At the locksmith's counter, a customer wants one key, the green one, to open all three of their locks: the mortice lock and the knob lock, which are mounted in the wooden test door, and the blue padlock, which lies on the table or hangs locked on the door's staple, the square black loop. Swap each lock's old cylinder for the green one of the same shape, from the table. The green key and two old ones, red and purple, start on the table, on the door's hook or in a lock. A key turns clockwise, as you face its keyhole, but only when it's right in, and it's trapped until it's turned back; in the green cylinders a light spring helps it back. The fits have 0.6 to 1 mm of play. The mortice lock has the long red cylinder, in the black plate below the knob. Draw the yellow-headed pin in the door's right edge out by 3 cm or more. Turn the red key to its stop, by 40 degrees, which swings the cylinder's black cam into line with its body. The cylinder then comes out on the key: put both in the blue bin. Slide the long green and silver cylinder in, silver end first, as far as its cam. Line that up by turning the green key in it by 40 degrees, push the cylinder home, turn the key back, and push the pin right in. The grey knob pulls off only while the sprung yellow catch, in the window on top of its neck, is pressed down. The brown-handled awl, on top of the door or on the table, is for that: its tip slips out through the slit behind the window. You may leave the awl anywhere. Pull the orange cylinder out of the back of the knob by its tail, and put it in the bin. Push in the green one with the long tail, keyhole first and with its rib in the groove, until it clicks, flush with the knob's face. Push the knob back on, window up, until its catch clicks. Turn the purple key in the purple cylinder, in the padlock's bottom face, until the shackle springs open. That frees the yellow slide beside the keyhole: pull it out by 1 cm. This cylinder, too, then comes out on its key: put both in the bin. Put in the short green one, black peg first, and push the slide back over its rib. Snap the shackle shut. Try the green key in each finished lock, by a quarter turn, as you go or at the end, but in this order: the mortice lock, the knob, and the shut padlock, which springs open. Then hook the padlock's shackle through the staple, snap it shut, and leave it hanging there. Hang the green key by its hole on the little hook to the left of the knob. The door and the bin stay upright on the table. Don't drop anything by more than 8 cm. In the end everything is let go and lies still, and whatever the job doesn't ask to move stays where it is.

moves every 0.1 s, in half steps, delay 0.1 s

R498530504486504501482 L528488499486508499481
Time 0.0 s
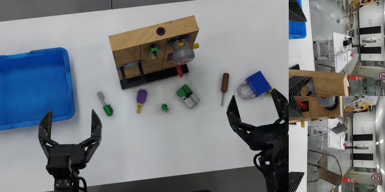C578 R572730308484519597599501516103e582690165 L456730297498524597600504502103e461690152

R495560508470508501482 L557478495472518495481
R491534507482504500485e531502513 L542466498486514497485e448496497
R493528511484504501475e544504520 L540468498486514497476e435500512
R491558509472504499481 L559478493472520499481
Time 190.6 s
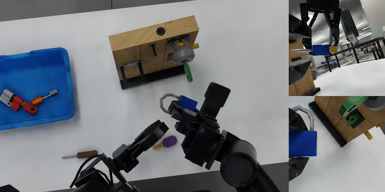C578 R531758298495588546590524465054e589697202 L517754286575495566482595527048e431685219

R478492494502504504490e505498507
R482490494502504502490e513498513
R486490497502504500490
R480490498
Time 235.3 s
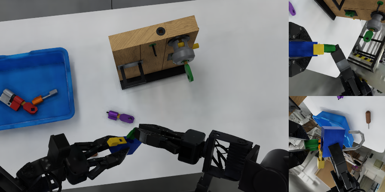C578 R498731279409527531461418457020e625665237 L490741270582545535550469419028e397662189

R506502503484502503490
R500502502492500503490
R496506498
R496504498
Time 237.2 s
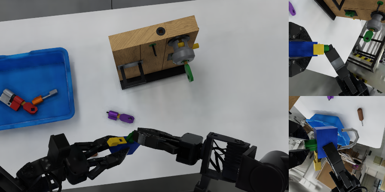C578 R497734277409528530463414466020e623666237 L490741270582545535550470419028e397662189

R493510491
R493510491502500500490
R497506494
R498502498
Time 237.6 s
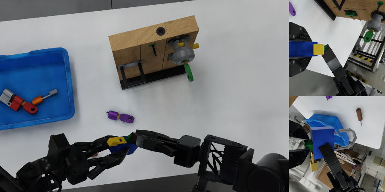C578 R495735275409528530463414465020e622668237 L490741270582545535551470419028e397662189

R500500500500500500514
R500500500500500500513
R500500500500500500511
R500500500500500500505
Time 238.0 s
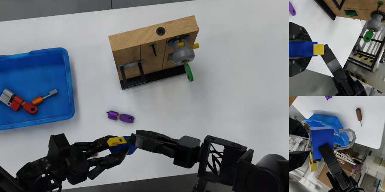C578 R495736275409527530463414465029e622668237 L490741270582545535550469419028e397662189

hold
hold
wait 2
R509484513
R520468528
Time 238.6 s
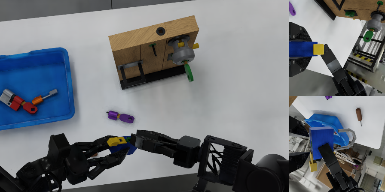C578 R496735275409528530463414466031e622668237 L490741270582545535550470419028e397662189

R516472528
R505486514
R498496500500500500469
R498498500500500500469
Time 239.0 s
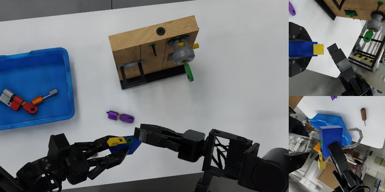C578 R498732279409528530462414465027e624665237 L490741270582545535550470419028e397662189

R500498500500500500478
R500500502500500500495
R500500500
hold
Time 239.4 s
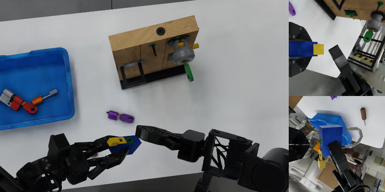C578 R498732279409528530462414465000e625664238 L490741270582545535550470419028e397662189

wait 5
R487462493495508488500
R475426486490514477500
R450416477492514481500
R442444475494514481500
R444462471495508488500
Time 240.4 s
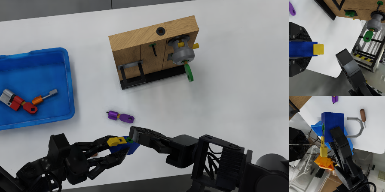C578 R493723276419545537445420476000e624663239 L490741270582545535550470419028e397662189

R442474473495508488500
R442486475495510486500
R439484468495508489500e433548510
R456492476495506491500e447538503
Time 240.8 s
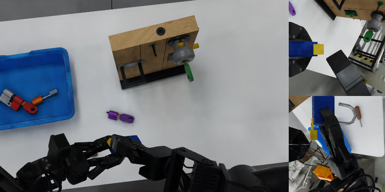C578 R482719271428555541434427483000e614669244 L490741270582545535550470419028e397662189

R474508494
R491520511
R499526514
R497516506
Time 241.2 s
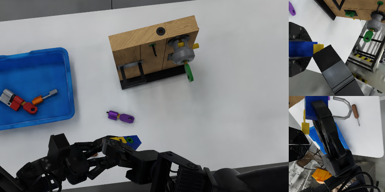C578 R477720270430558542432428486000e608674244 L490741270582545535550469419028e397662189

R502514500
R506514499
R510516499
R512516501
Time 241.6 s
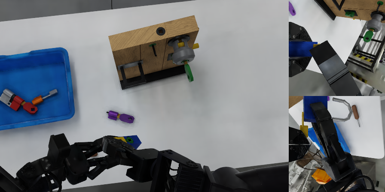C578 R478722271429557542433427486000e608674244 L490741270582545535550469419028e397662189

R514518501
R516520501
R510514501
R508512501
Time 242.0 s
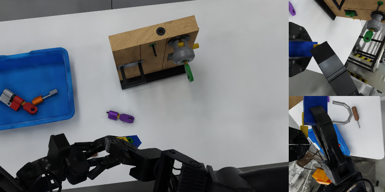C578 R479724271429557541433427485000e610674243 L490741270582545535550469419028e397662189

R504508500
R504508500
R504508500
R504508500
R504508498
R502506498
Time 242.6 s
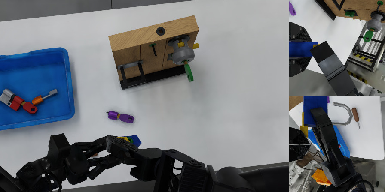C578 R479724271429557542433427486000e610674243 L490741270582545534550469419028e397662189

R502504500
R502504500
R502504500
R502504500
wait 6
R496488500502500504500
R492472499505500507500
R516462501514498517500
R540454504522498528500 L500504498
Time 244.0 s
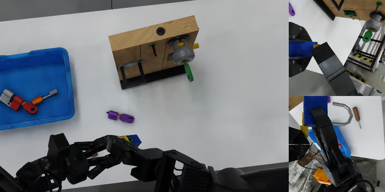C578 R480722271427553543435426483000e612673241 L490741270582544535550470419028e397662189

R552480503520500524500 L486478501494502495490
R540492498516498522500 L472450503491504491490
R534498499514498519500 L459438512493504491490
R540508504518500522500 L466436517491504491490
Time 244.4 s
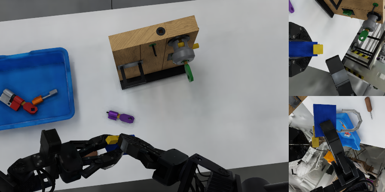C578 R489718272419534548449419471000e621671234 L487734270585542531547463420028e395658190

R540516502520498524500 L476436520491504491490
R534524499512500517500 L484442523495502491490
R532524503514500517500 L499448528493502491490
R530522501518498524500 L513446533489504491490
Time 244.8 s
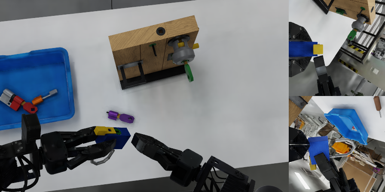C578 R497722273415515551461417461000e624672228 L483722273589537526542454422028e393653191

R530526501514498519500 L517442538493504491490
R512512501507500509500 L522444542495504491490
R500494504e497508488 L530448543493506489490
R492484503e499506492 L536446547493504489490
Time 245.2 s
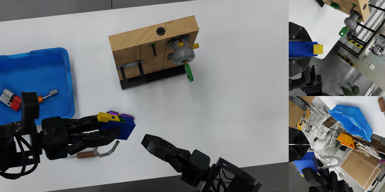C578 R502728273414504551469417454000e623675225 L487712279592533520536445425028e394654197

R494486501 L540450550493504489490
R494486501 L544456550491504489490
R494486501 L540462544493504489490
R496488502 L549478539493504489490e540538548
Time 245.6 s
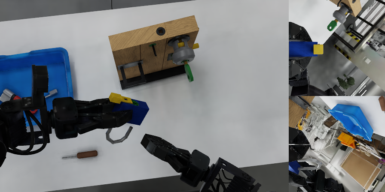C578 R502727273414504551469417454000e623676224 L495703288595527515529438428028e399660206

R496492502 L559496535489506489490e551546553
R498494502 L552500529491506489490
L552510525493504491490
L556526523491504491490
